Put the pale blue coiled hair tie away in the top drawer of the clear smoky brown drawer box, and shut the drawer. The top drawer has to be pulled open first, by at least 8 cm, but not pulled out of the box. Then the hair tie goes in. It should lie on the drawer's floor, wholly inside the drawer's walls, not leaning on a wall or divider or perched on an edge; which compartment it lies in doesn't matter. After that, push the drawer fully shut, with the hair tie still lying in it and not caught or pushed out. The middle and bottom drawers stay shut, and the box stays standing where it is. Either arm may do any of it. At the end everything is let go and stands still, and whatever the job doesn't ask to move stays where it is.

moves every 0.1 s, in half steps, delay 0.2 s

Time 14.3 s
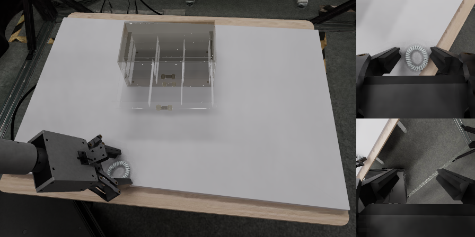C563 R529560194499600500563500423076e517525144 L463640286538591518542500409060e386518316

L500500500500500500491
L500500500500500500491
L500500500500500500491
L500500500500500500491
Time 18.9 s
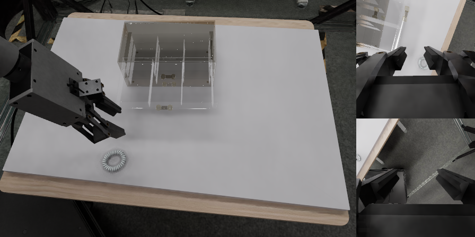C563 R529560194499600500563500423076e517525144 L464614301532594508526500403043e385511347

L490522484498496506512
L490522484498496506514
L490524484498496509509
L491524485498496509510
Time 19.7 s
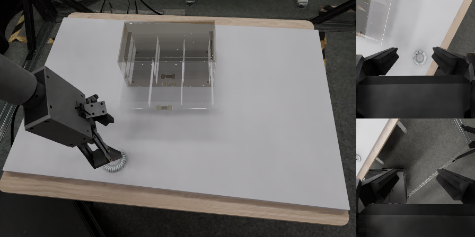C563 R529560194499600500563500423076e517525144 L461623296523597507532500405071e387513337

L495516493
L496514492499498504500
L495514493e511492486
L496512492497498503500e509492489
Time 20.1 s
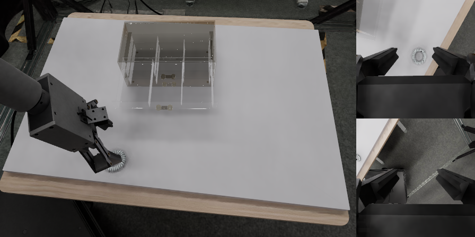C563 R529560194499600500563500423076e517525144 L460626295520598507534500406071e387514334

L498510496
L497510497500498503500
L497510497
L497510495499498502500
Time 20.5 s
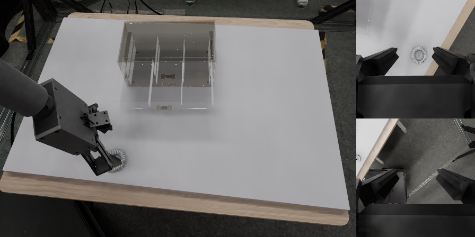C563 R529560194499600500563500423076e517525144 L459629294518598507535500406071e388513332

L497510495497498503500
L497508497
L497506497
L497506497502498501500e508492494
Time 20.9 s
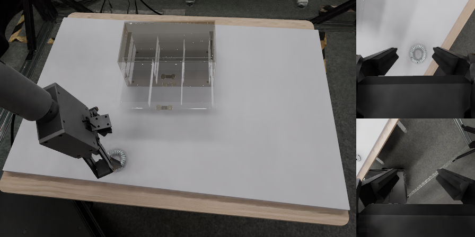C563 R529560194499600500563500423076e517525144 L459631294517598506536500407071e389513330

L500504497e511490493
L503502497
L498504499499500502500
L498504499
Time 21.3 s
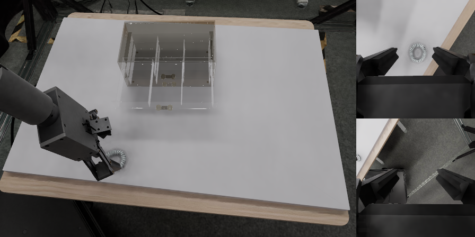C563 R529560194499600500563500423076e517525144 L458632293516598507537501407071e390513328

L498504499
L498506499499498502500
L498506499
L498504496
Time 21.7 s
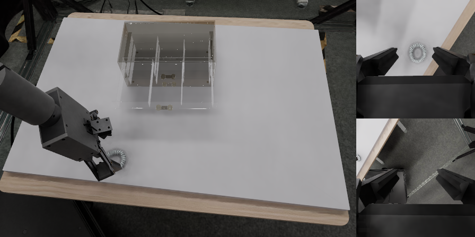C563 R529560194499600500563500423076e517525144 L458633293515599506538500407071e390513327

L498504496
L498504499e508492494
L498504499500500503500e509490492
L500502500
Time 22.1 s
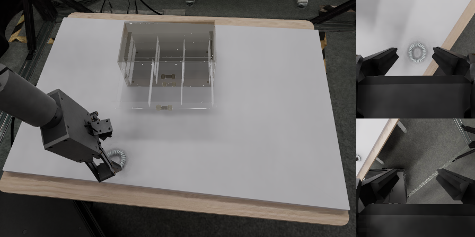C563 R529560194499600500563500423076e517525144 L457634292514599506538500407071e390513326

hold
hold
hold
hold
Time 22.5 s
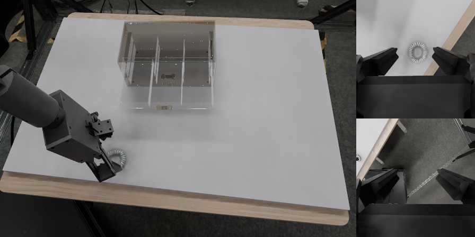C563 R529560194499600500563500423076e517525144 L457634293513599506538501408071e390512325

L501508493498502499496
L499516486498504499500
L499512489
L499512494
L500518497
L500516497499502502500
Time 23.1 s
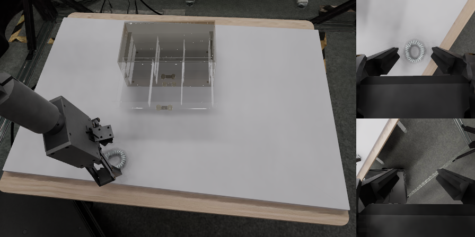C563 R529560194499600500563500423076e517525144 L458636291514599505537500407067e390513323

L500512497
L498514499
L498510499
L498508499e505494497
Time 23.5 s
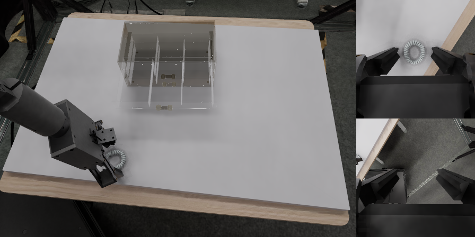C563 R529560194499600500563500423076e517525144 L457640291513599505536500407067e390514320

L500508500e505494494
L502504501501500498495
L501502498500500500495
L501500498500500500491
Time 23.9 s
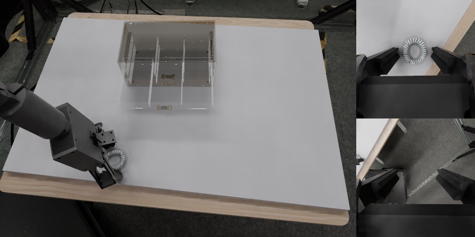C563 R529560194499600500563500423076e517525144 L457641291513599505536500407067e390514318

L500500500500500500491
L500500500500500500491
L500500500500500500491
L501500498500500500491
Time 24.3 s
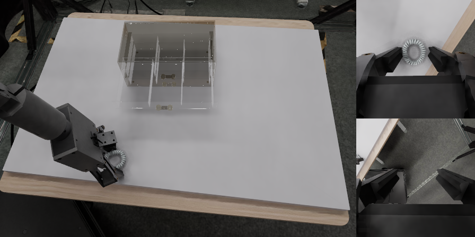C563 R529560194499600500563500423076e517525144 L457641290513599505536500407054e390514318

L500498500500500500491
L500500500500500500491
L500500500500500500495
L503500500500502500495
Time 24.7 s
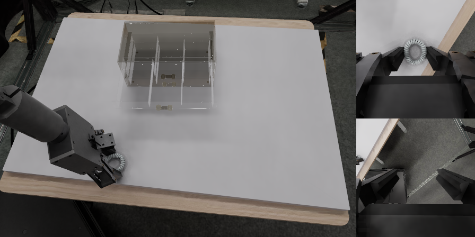C563 R529560194499600500563500423076e517525144 L457640290513599505536500407047e390513318

L501500498500500500495
L500500500500500500506
hold
hold
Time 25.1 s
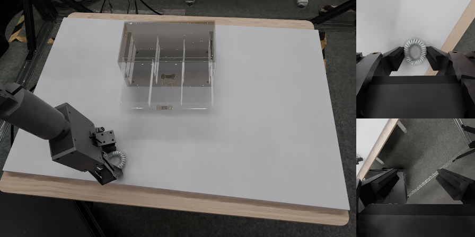C563 R529560194499600500563500423076e517525144 L457641290513599505536500407047e390513319

L500488500
L500476500
L502472501
L502474504
L502474501
L502472504
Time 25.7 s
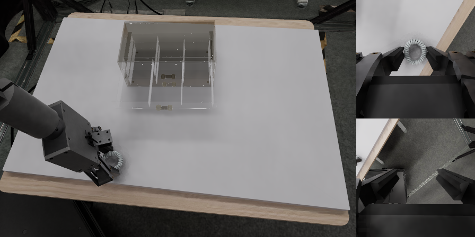C563 R529560194499600500563500423076e517525144 L456636289513599504535500406047e392511323

L502484501
L502496501
hold
hold
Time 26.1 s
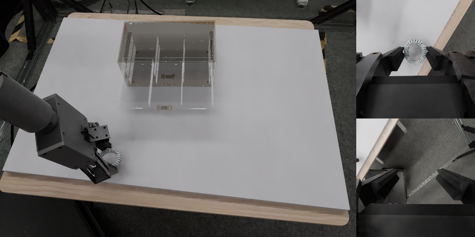C563 R529560194499600500563500423076e517525144 L457632289513599504535500406047e393508327

L509490502498504499500e508488509
L529462508498514496500e528454528
L543434527499522494500e549410548
L535422552500522497500e556380558
L517424574502516501500e547372556
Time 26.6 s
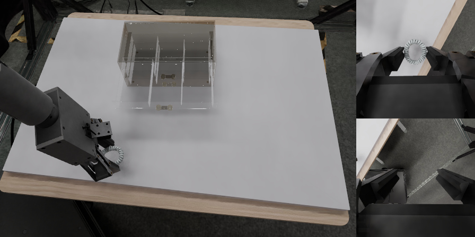C563 R529560194499600500563500423076e517525144 L461625291515599502526498404047e397499331

L504434583503508503500e533382548
L498456563e519420531
L500480528e506466512
L502494507
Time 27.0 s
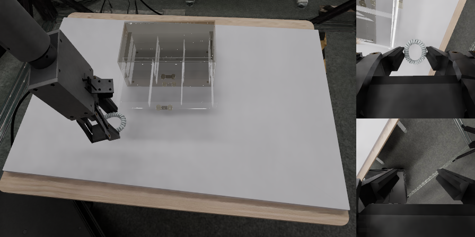C563 R529560194499600500563500423076e517525144 L462612306514599502519500402047e405480340

hold
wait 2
L502500504502502501500e501502498
L509500518502506501500e498504506
L518500535500510500500e492508516
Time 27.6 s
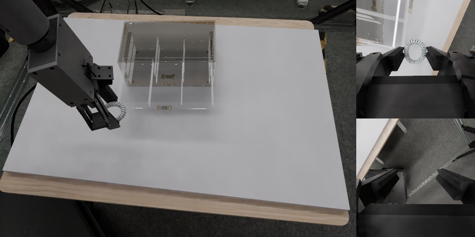C563 R529560194499600500563500423076e517525144 L462612307514599503518500402047e405476343

L522500552500512500500e489510527
L523500563500514500500e485512531
L520500568500514500500e483514533
L517502568500514500500e482514532
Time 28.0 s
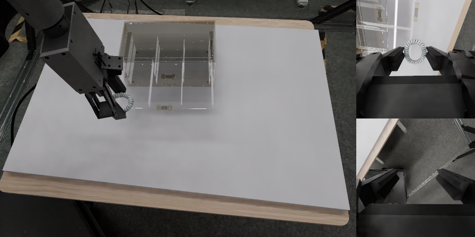C563 R529560194499600500563500423076e517525144 L467612316514599501507500400047e403478346

L513502563499512502500e484512529
L508502550499508502500e487508523
L503502531e492504516
L498502512e495500509
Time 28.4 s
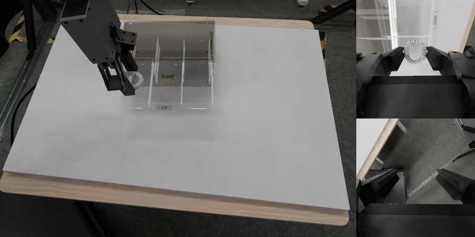C563 R529560194499600500563500423076e517525144 L470612329514599500497500400047e401481351

hold
hold
hold
hold
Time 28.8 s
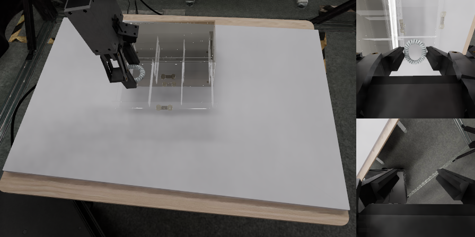C563 R529560194499600500563500423076e517525144 L470612331514599500497500400047e400482352

L501508496500502497500
L502518491
L501524493
L501524496
L498524496
L498524499
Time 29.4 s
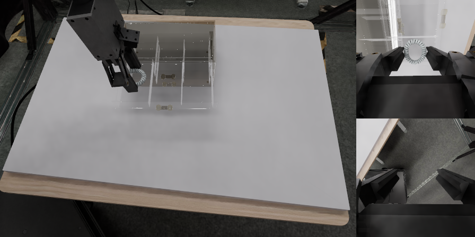C563 R529560194499600500563500423076e517525144 L470616330515599499497500400047e399484351

L498520499
L500518497
L500514497
L498512499
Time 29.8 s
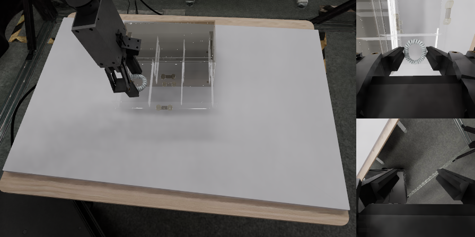C563 R529560194499600500563500423076e517525144 L470620330515599500497500400047e399488348

L500506500500500500514
L498502499500500500513
L500500500500500500510
hold
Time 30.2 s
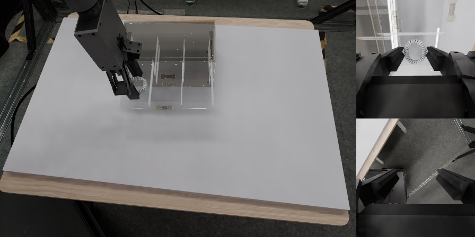C563 R529560194499600500563500423076e517525144 L470622330515599500497500400057e399490347

hold
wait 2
L500490500
L498478499
L500472500
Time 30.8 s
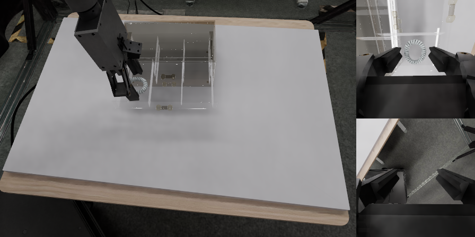C563 R529560194499600500563500423076e517525144 L470621329515599499497500400058e399489348

L502470504
L503472503
L502472501
L502472501
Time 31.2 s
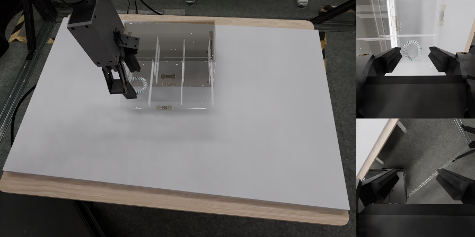C563 R529560194499600500563500423076e517525144 L470616329515599499496499400058e400484350

L502472504
L502484501
L502494501
hold
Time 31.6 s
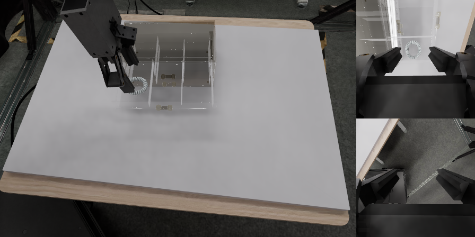C563 R529560194499600500563500423076e517525144 L470611329515599499496500400058e400480353

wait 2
Le500500500
L501500498500496500500e501502498
L503502497500492500500e501504496
L505502494498488499500e502504494
L507502495500482497500e501504493
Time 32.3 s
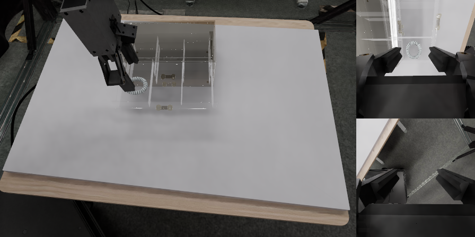C563 R529560194499600500563500423076e517525144 L470611330515599500499500400058e400480353

L508502491500480497500e502508491
L509502489500476497500e503510487
L510504488500472497500e503510484
L511504486498472496500e503512484
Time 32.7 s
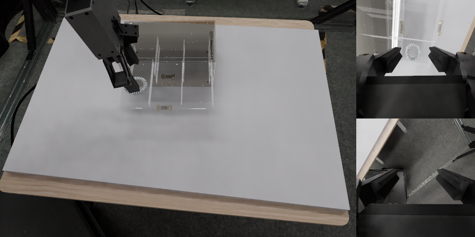C563 R529560194499600500563500423076e517525144 L472611328517599502516499401058e400481351

L511502483498470496500e503512484
L513502484498466496500e504512483
L515504481497464495500e502512481
L515502481495464493500e501512483
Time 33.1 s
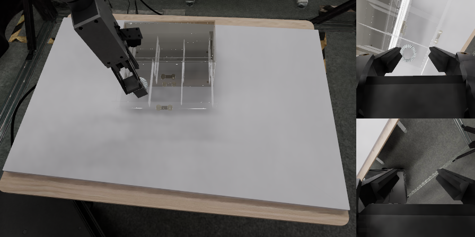C563 R529560194499600500563500423076e517525144 L475611325519598505539497408058e401483348

L514502480495464493500e501512483
L516502480496462492500e502512481
L515500479496462492500e502512478
L515500479495462491500e502512481
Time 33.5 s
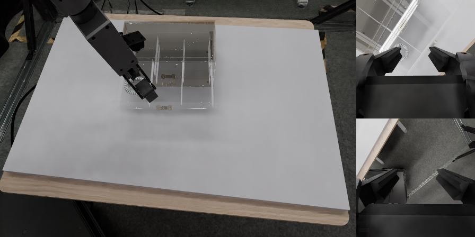C563 R529560194499600500563500423076e517525144 L478612321522597508563491423058e401486344

L518500478493462489500e500514482
L516500477492464491500e501514480
L515498479494464492500e501512480
L515498479494464492500e501512480
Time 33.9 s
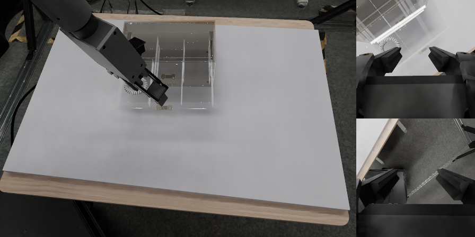C563 R529560194499600500563500423076e517525144 L482612317527596510582483445058e402489340

L513498477492466491500e501510483
L512498479493468489500e500508487
L512496482493470489500e499510486
L511498483494474492500e499510486
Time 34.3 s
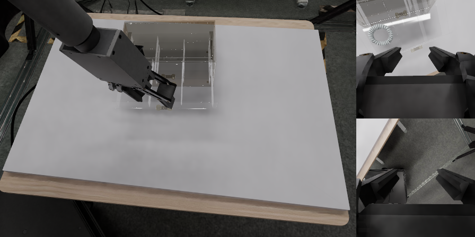C563 R529560194499600500563500423076e517525144 L485611313530594513592474470058e402491336

L510498485494476492500e499508486
L509498486494478492500e499506489
L509498489495482493500e500504490
L506498489495486496500e500504490
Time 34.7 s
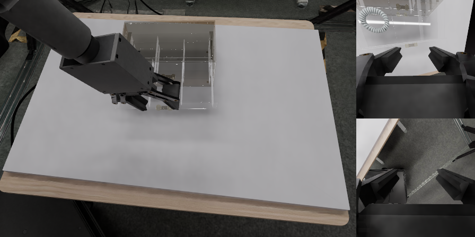C563 R529560194499600500563500423076e517525144 L487610310534593514594468489058e402492334

L504498493497490497500e501504493
L503498497498494499500e500502497
Le500502497
hold
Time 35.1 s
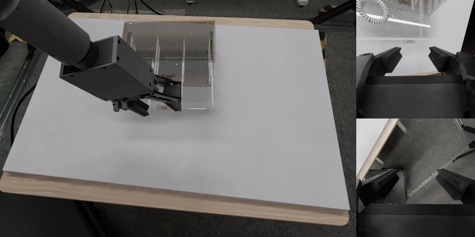C563 R529560194499600500563500423076e517525144 L488610308535593514594466497058e402493332

hold
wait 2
L500512500
L502524501
L502528501
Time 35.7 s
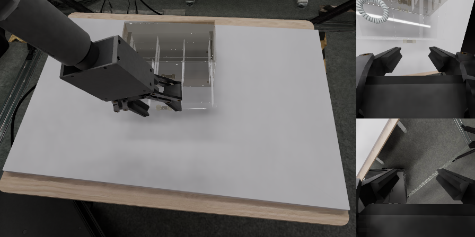C563 R529560194499600500563500423076e517525144 L488611309535593515594465498058e401494331

L502528501
L499530502
L499530502
L500528503
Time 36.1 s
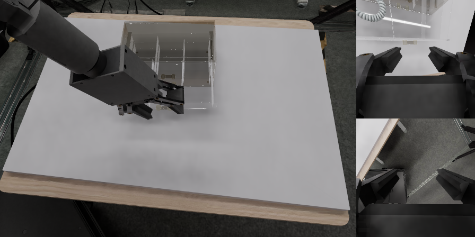C563 R529560194499600500563500423076e517525144 L489617309535593515594465497058e400498327

L500528503
L500520513
L499512520
L500506526
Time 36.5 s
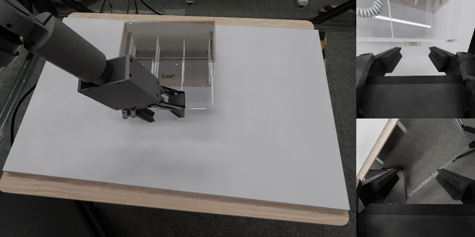C563 R529560194499600500563500423076e517525144 L489622310535593514594466497058e399501324

L500502528
L502500530
L502500530
L500500528
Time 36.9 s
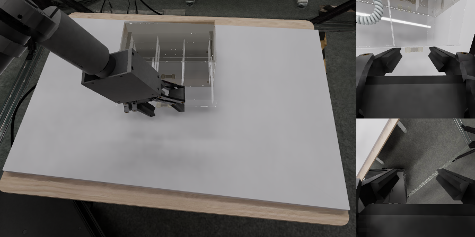C563 R529560194499600500563500423076e517525144 L489623316535593514594465497058e398502326

L500500528
L502500530
L502500530
L500500528
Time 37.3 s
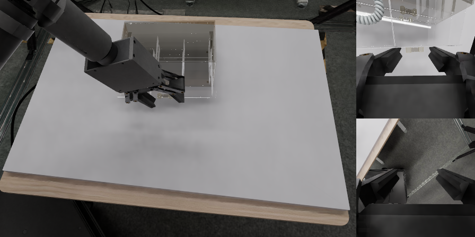C563 R529560194499600500563500423076e517525144 L489623322534593514594466497058e397502330

L500500528
L501500527
L501500527
L502500530
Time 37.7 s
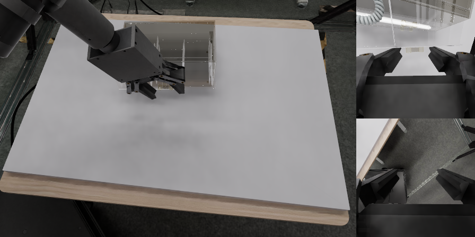C563 R529560194499600500563500423076e517525144 L489623327534593514594466496058e397502333

L502500530
L500500528
L500500528
L501500527
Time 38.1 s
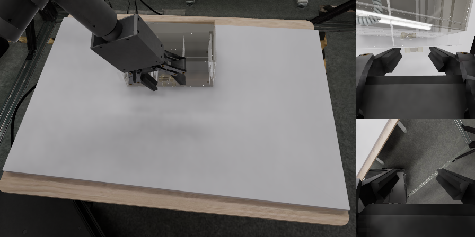C563 R529560194499600500563500423076e517525144 L490623333535593514594466496058e396501335

L500500526
L501500521
L500500518
L500500510
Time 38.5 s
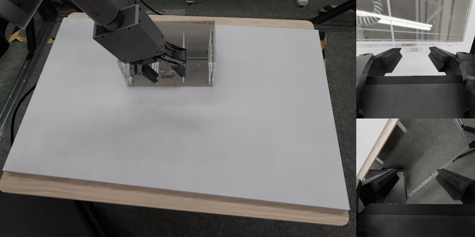C563 R529560194499600500563500423076e517525144 L490623339535593514594466496058e396501337

L501500506
hold
hold
L500498490
